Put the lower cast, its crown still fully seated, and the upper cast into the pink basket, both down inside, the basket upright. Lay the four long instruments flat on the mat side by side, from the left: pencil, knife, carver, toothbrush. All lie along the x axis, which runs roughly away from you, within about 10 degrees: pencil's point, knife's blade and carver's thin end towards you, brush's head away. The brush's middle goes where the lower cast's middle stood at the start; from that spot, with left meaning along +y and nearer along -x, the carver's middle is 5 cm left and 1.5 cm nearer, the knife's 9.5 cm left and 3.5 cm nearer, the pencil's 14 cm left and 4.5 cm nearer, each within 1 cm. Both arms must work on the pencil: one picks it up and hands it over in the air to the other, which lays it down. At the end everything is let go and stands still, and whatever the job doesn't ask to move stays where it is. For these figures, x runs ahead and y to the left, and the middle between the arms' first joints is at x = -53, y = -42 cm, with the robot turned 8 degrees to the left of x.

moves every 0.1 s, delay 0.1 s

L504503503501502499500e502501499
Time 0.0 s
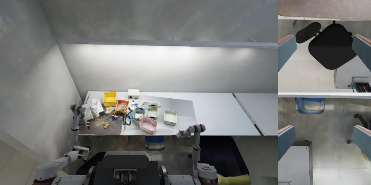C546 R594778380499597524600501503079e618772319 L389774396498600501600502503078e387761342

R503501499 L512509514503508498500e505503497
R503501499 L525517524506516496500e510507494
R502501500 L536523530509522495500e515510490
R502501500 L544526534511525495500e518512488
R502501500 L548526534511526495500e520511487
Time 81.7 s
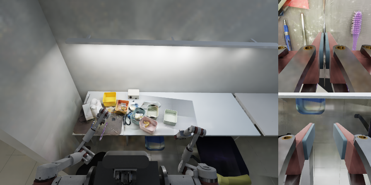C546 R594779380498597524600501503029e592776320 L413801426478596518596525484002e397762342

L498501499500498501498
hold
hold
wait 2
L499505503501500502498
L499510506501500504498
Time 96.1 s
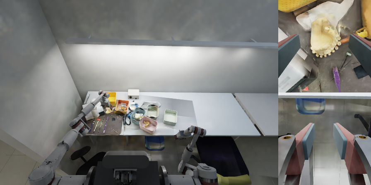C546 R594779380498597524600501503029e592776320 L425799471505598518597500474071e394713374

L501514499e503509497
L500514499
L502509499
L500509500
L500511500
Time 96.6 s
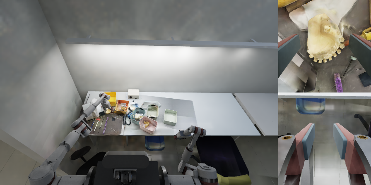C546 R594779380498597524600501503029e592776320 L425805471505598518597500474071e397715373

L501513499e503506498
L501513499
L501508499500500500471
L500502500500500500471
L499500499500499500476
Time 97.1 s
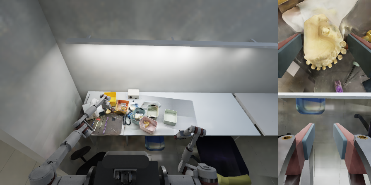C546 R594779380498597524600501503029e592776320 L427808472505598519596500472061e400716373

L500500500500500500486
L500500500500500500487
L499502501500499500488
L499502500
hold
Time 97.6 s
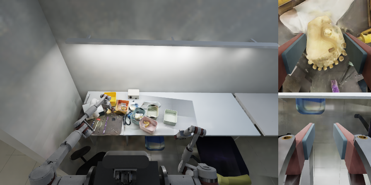C546 R594779380498597524600501503029e592776320 L427808472506598519596500473055e400716373

hold
hold
L500494499
L499488499
L499486501
L499486501
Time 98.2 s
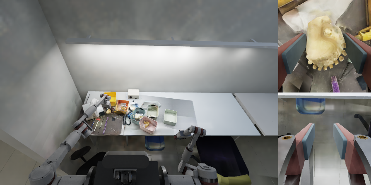C546 R594779380498597524600501503029e592776320 L427805471505598518596500472055e398716373

L500488500
L499488500
L499486500
L499485501
L500485501
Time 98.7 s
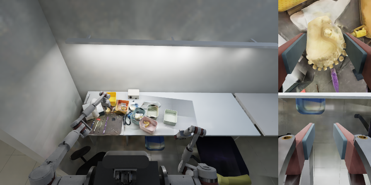C546 R594779380498597524600501503029e592776320 L427799471505598518596500472055e395716373

L500485500
L499485500e499502499
L499485501e500501499
L501492500
L500492500
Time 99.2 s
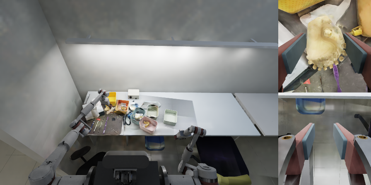C546 R594779380498597524600501503029e592776320 L425792471505598518596500474055e394715373

L500487500
L500485500
L500486500
L499492501
L500497501
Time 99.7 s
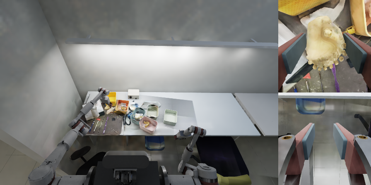C546 R594779380498597524600501503029e592776320 L426786471505598518596500472055e393713374

hold
hold
L518499498500501499490e506499501
L567497490500506495490e522497502
L624494474500512490490e541494502
L665490452499517487490e556490500
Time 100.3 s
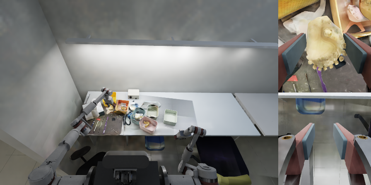C546 R594779380498597524600501503029e592776320 L445786467511598517594495468055e399712374

L603493465499511493490e537492500
L605491451498511493490e541490497
L642487420495514489490e555487493
L599489441497511493490e540490494
L576491443497509495490e534490493
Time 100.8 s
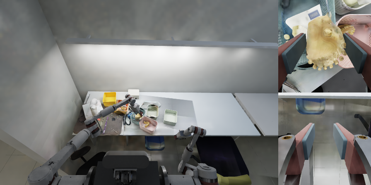C546 R594779380498597524600501503029e592776320 L514780439533594508581476447055e423707373

L583491429495510494490e537489490
L566491440497509496490e531492491
L523497477499503499490e512497496
L504499495
hold
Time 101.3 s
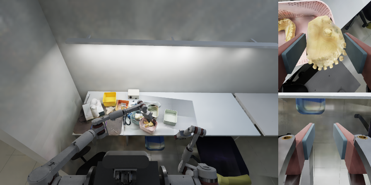C546 R594779380498597524600501503029e592776320 L541777416539592499573468439055e436704370

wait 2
L500506501
L500512501
L500515501501500500490
L501515501e505523493
L501512500e507524491
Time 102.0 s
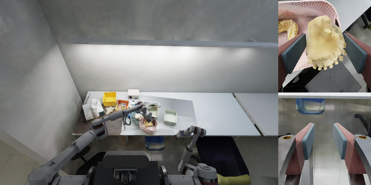C546 R594779380498597524600501503029e592776320 L540781418539592501574469440055e436706369

L502512497
L502513498
L500514500
L500515500e505516492
L500515499e505515493
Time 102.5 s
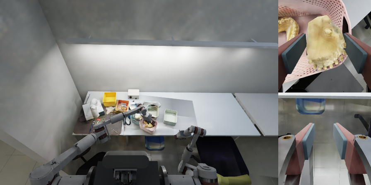C546 R594779380498597524600501503029e592776320 L540788419539592501574469440055e437714367

L502515497
L500514499
L500509500
L500509500
L500512500
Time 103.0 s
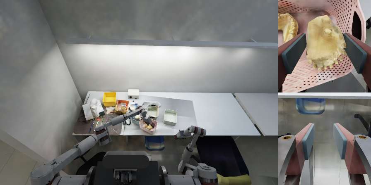C546 R594779380498597524600501503029e592776320 L540795418539592500574469440055e439717365

L500514499
L499515500
L499512500
L499511500
L500512500
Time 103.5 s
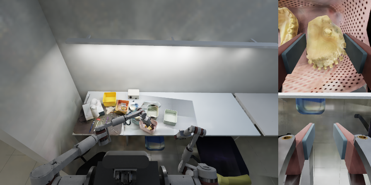C546 R594779380498597524600501503029e592776320 L540801418539592500574468441055e439717365

L499513500
L500513500
L500508499500500501514
L500503500500500501510
L501502499499500501508
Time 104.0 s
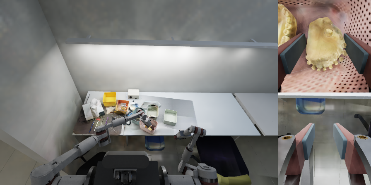C546 R594779380498597524600501503029e592776320 L541805418540592501574469440059e440718364

L500500500
hold
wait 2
L501494500
L501489500
L501486501
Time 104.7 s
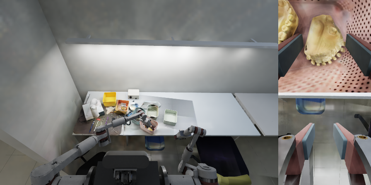C546 R594779380498597524600501503029e592776320 L541805417539592501574469440063e440718364

L500485501
L500485501
L500491501e499507498
L500491501e499510497
L501488499e499508498
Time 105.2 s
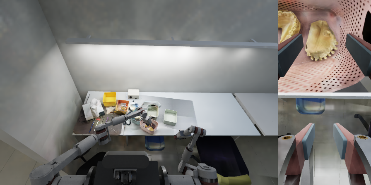C546 R594779380498597524600501503029e592776320 L541798418539592501574470440063e439715365

L501485500e498507498
L501486500
L500485500e499504499
L500485500e499505499
L501486500
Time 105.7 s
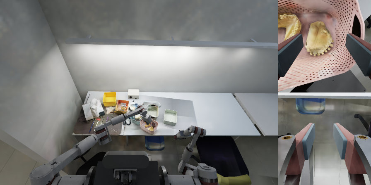C546 R594779380498597524600501503029e592776320 L540791418539592501574470440063e439716365

L500487500
L500486501e499501500
L500486501e500501500
L501485500
L501485500
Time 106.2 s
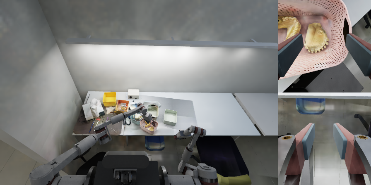C546 R594779380498597524600501503029e592776320 L540785418539592500574469440063e438715366

L500489500
L500495500e500503499
hold
hold
hold
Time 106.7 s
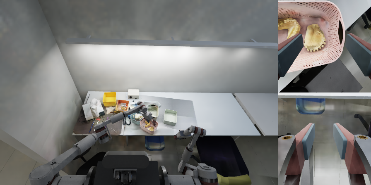C546 R594779380498597524600501503029e592776320 L541781418539592500574469440063e438714366

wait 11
L497500500e497503500
L488500499e491509501
L476498499498500501500e484516501
L461499500496500502500e479523500
L449496503496498502500e472529498
L432496507497496503500e465535496
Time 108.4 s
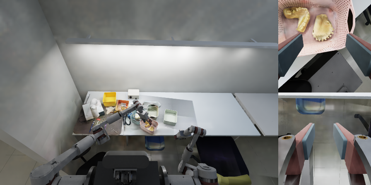C546 R594779380498597524600501503029e592776320 L528779417537593497575469441063e431721366

L416496511498494504500e460539493
L400497513499491505500e457541488
L385498511499488507500e455541484
L373499505499485508500e455539480
L366499496500482509500e455537477
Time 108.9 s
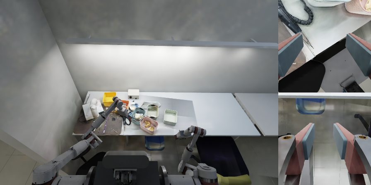C546 R594779380498597524600501503029e592776320 L476777421526597499586477455063e410740360

L365499484499480511500e456534474
L371498473498479511500e459528474
L383496465499480510500e463524474
L399495460499482509500e468520475
L420495461498484508500e474515479
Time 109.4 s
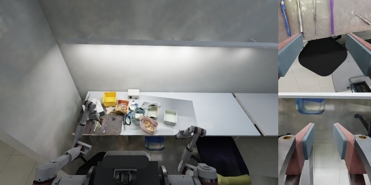C546 R594779380498597524600501503029e592776320 L409775408506600503599494489064e390756348

L442496468498488506500e481510485
L468497480499493503500e489506490
L488499493e496503496
L498500499
hold
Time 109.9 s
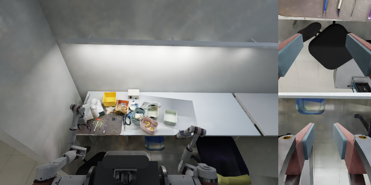C546 R594779380498597524600501503029e592776320 L388773396498600501600502504064e382760342

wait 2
R499500501e499500500
R498500504500502501500e498500501
R496500507500504502500e498499503
R494501510500506503500e496498506
R492501513499508503500e494497508
R490501516498509504500e494495511
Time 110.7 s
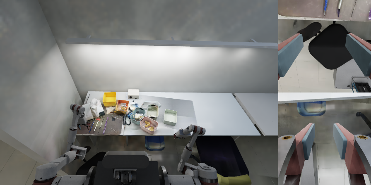C546 R593779383497597523600504495029e591776322 L388773396498600501600502504064e382760342

R488501520498510505500e493494513
R485501522498512506500e491494513
R483501523498514506500e490493514
R482501525497514506500e490492515
R480501526497515506500e489490517
